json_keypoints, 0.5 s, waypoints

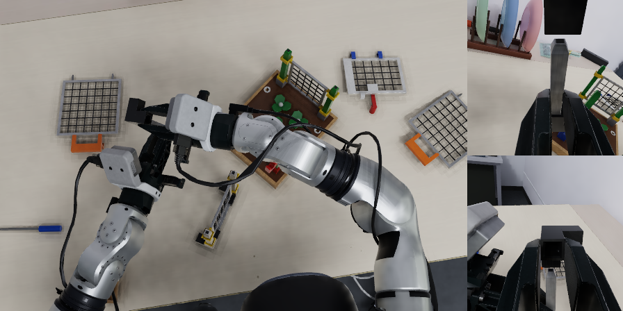R 349 162 261, 31 93 -20, 94 -27 20, 17. L 354 151 180, 92 -37 -10, -31 -86 40, 9. Camera 81 62 938, 29 -2 -96, -8 -100 0
{"right": {"points": [311.8, 51.1, 285.0, 332.0, 167.5, 256.9, 366.5, 157.4, 264.2]}, "left": {"points": [243.0, 195.7, 192.0, 349.1, 138.1, 185.6, 358.0, 163.4, 174.0]}}

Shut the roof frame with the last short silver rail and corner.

{"right": {"points": [313.8, 49.2, 281.5, 340.4, 163.7, 255.1, 359.3, 158.4, 259.0]}, "left": {"points": [243.3, 196.0, 192.0, 350.8, 142.4, 183.7, 356.9, 159.7, 175.7]}}
